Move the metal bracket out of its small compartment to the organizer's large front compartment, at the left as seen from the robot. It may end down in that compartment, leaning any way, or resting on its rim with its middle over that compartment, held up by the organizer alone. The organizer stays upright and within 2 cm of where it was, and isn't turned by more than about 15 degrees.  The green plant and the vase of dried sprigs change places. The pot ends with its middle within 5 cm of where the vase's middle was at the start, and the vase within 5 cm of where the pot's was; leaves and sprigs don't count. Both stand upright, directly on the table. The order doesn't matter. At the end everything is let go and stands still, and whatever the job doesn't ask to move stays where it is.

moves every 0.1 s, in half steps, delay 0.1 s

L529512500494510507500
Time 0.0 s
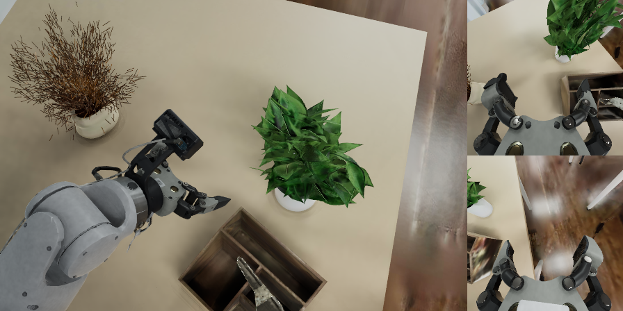C564 R585679255542556571586501448121e519675153 L491676329561559553568497426121e407670240

L555522500489520514500
L550512503492516511500
L546510505494514510500
L549518501492516511500
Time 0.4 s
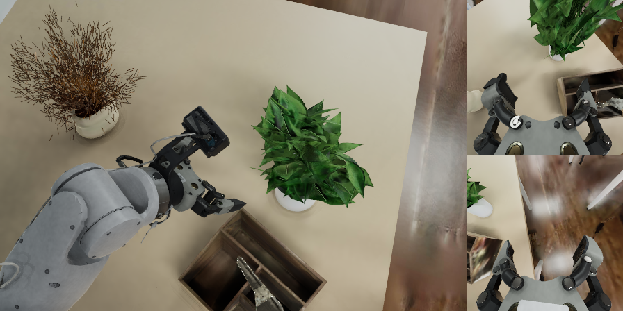C564 R585679255542556571586501448121e519675153 L500680328560568541559497419121e412670248

L547514502492514511500
L528506502496508506500
L525504501497508504500e504492536
L524510500495508504500e503490539
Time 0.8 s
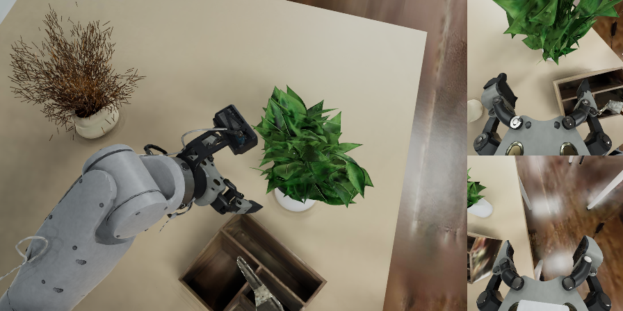C564 R585679255542556571586501448121e519675153 L507683328560573533553496415121e417669256

L521508503496508506500
L520506500496506506500
L516504501497506504500
L515504499497506504500
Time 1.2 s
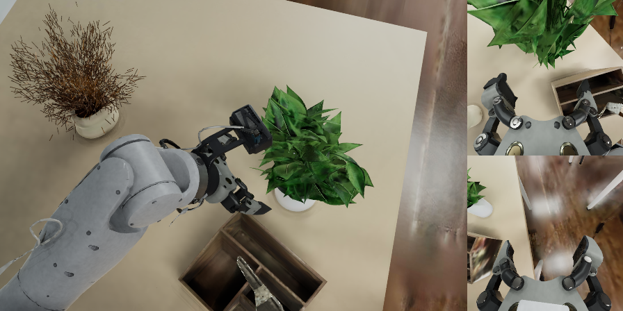C564 R585679255542556571586501448121e519675153 L511684328559576529549495413121e418667261

L513506500497504504500e498490528
L515504499497504504500e495488531
L512504501500504504500
L507502501
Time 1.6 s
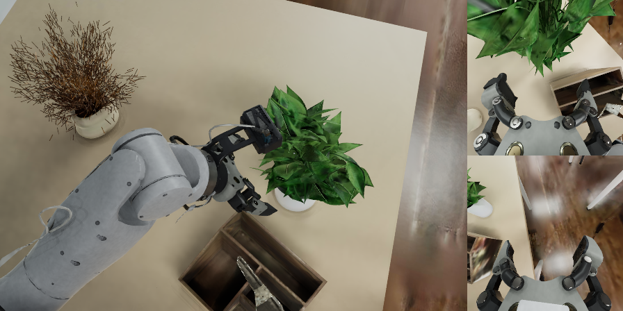C564 R585679255542556571586501448121e519675153 L514685328557578526546495412121e419666265

hold
hold
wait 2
L520520510
L538542520
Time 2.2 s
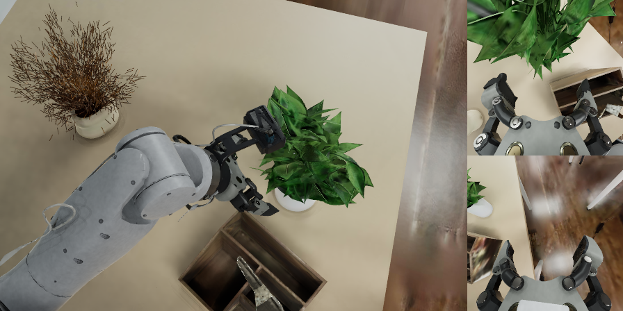C564 R585679255542556571586501448121e519675153 L515687329557578526546496411121e420665266

L544554519
L530536512
L530536512
L538544520
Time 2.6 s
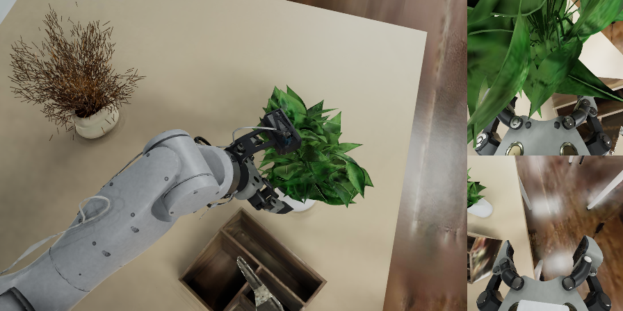C564 R585679255542556571586501448121e519675153 L523695333557578526546496411121e425664268

L542552518
L530536512
L525530510
L526528512
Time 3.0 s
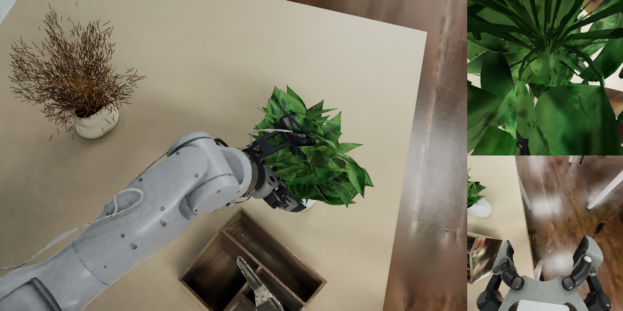C564 R585679255542556571586501448121e519675153 L529704336557578526546495411121e430663269

L522526509
L519520507
L516516506497502499500
L513514505
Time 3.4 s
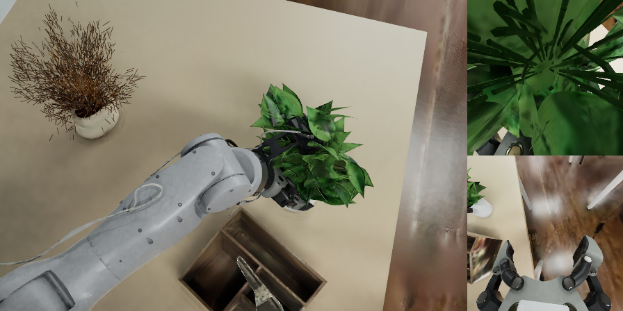C564 R585679255542556571586501448121e519675153 L533709338557578525545495411121e434661271

L511510506
L510510502
L510510502
L508510503
